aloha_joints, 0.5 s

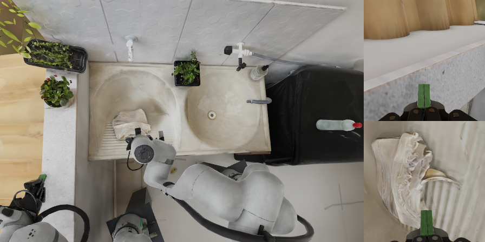R joints 74 19 -29 -131 -1 159 152, 425 95 100, 25 3 -97, -95 20 -24, 0. L joints 5 -28 32 -161 -53 156 11, 402 509 240, 67 -19 -72, 70 -19 69, 1. Camera 351 62 1170, 7 -20 -98, -37 -92 16
[0.084, -0.491, 0.552, -2.810, -0.932, 2.719, 0.185, 0.01, 1.298, 0.335, -0.504, -2.284, -0.025, 2.767, 2.660, 0.00]

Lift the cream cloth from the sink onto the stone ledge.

[0.084, -0.491, 0.552, -2.810, -0.932, 2.719, 0.185, 0.00, 1.267, 0.330, -0.486, -2.288, -0.024, 2.751, 2.677, 0.00]
